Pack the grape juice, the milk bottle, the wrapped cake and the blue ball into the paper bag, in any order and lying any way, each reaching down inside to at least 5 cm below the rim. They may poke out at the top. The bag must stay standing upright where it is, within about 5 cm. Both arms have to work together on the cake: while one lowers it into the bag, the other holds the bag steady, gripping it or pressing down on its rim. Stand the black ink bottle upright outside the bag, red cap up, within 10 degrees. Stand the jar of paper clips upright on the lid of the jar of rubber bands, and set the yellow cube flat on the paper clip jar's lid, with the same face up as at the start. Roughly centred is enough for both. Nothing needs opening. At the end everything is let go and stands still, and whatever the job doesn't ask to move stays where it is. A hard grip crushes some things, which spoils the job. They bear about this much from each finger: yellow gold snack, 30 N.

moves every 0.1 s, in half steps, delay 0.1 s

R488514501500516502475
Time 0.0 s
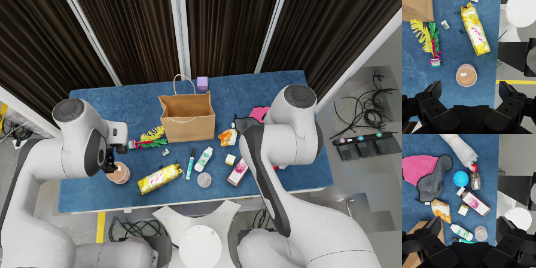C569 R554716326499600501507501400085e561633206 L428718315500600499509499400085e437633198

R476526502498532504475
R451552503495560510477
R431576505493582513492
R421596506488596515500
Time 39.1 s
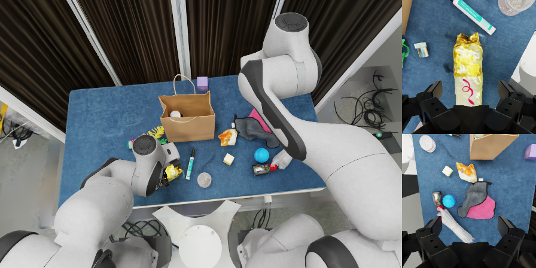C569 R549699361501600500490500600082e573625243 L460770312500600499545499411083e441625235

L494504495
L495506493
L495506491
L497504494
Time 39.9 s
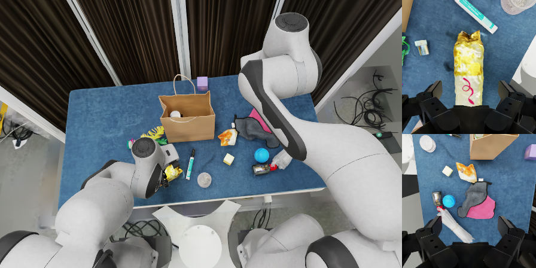C569 R549699361501600500490500600082e573625243 L459771312500600500546500411083e441625236

L500526502
L500554504
L498582502
L498602502
L500598500494502501500
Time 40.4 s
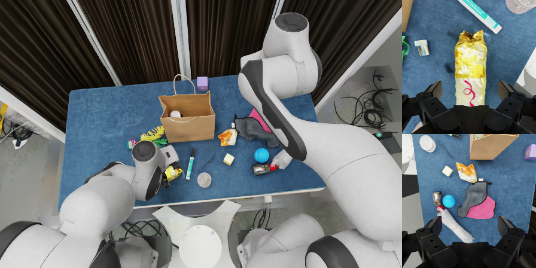C569 R549699361501600500490500600082e573625243 L458777312500600503547503412083e441626243

L506586503494502499500
L507558507494502499500
L505532515
L500514518
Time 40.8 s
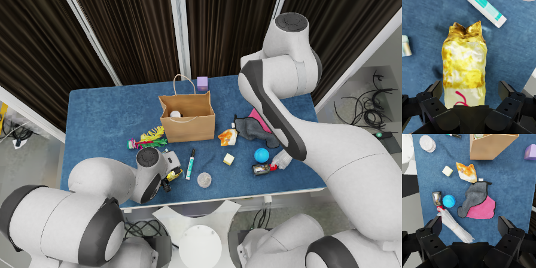C569 R549699361501600500490500600082e573625243 L459787310500600500548500412083e440628257

L498506520
L498502516
L497504514
L499504510500504500467
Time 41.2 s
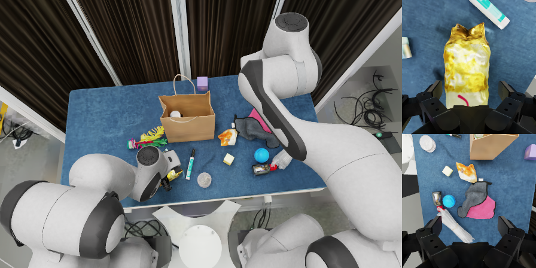C569 R549699361501600500490500600082e573625243 L459787312500600501547501412083e440629259

L501504506498504500467
L502504500498502500469
L502504498498502500484
hold
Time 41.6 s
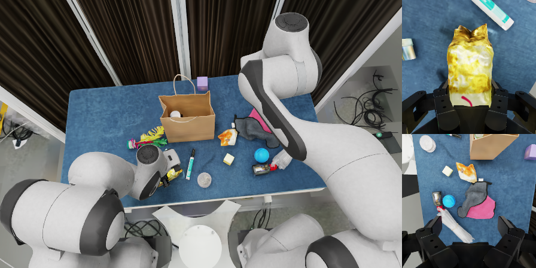C569 R549699361501600500490500600082e573625243 L459787313500600501547501412050e439629260

hold
hold
hold
R492498501500518504500 L500472498
R486494503499534508500 L500442498
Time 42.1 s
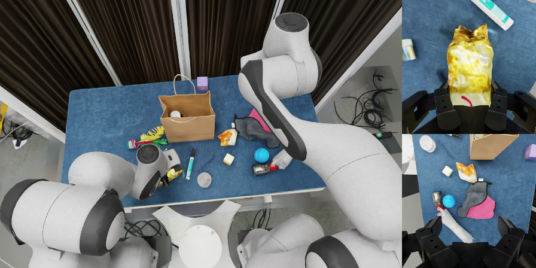C569 R549699361500600500491500600082e573625243 L459787313500600500546500411050e440628258

R471488507497564514500 L498384500500492498500
R463482512494586519500 L491330505504482496500
R458476518490600521500 L480296518509452491500
R458476522486608521500 L474284523512426485500
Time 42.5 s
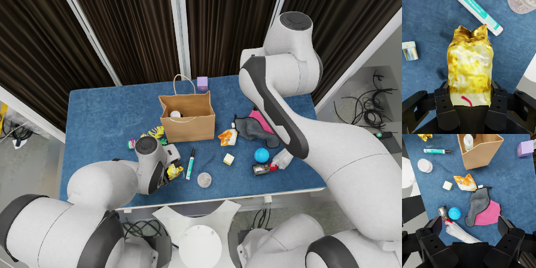C569 R543697360489599499525504597082e573625243 L460774314504600494553493415050e441626243

R459478524480610518500 L470294523508406481500
R457482526476610518500 L468314521502396476500
R457484528470610517500 L470330521497392474500
R457486530466608517500 L469340525491390471500
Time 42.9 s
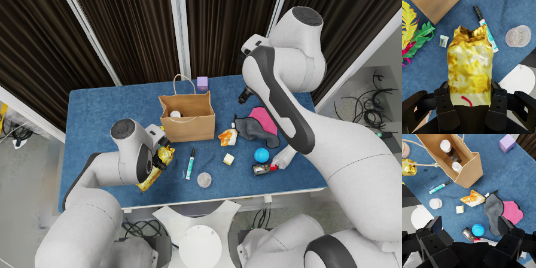C569 R536693361474597498569520569082e572625244 L457746318515599498584486448050e442627217

R457488530462606514500 L475346530485390468500
R457488532458606514500 L480350534481392468500
R457488532454604515500 L494362542477394468500
R457488532452604515500 L507372551473394467500
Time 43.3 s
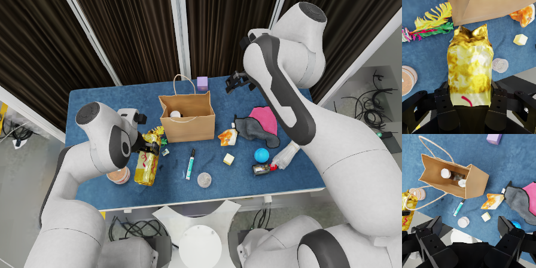C569 R527689363460591497590540514082e569625246 L454723324532595501594468507050e444628210

R457488530448602515500 L524392561467396467500
R457490530446600515500 L535410572463398466500
R455490530442598514500 L549434587457402466500
R455490530438596514500 L562452603453404465500
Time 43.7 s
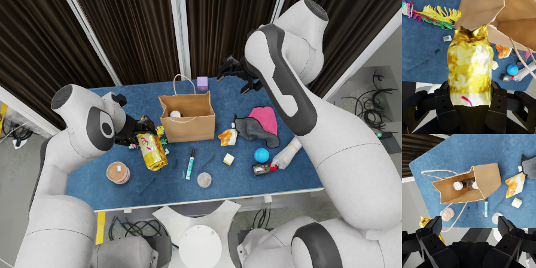C569 R519686365448585496579546459082e567625248 L459710334546589505572460557050e444627216

R457490530434594513500 L577472616447406465500
R457490530432592515500 L588482625444408462500
R457492532430588513500 L591488632442412462500
R457492530428586513500 L589490636441414464500
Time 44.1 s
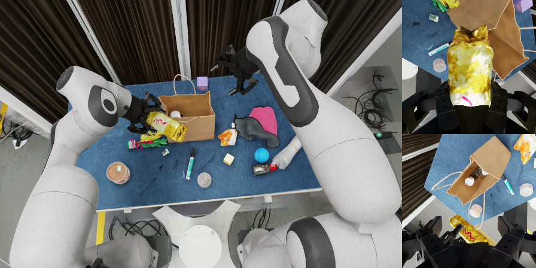C569 R513683366438578495551535421082e565625250 L469708347557582504537470588050e442625229

R461496528433574511500 L580488623447424467500
R467498529439564510500 L569484610453434471500
R477502526451550507500 L554480584464450476500
R483506524461538504500 L540476564474462481500
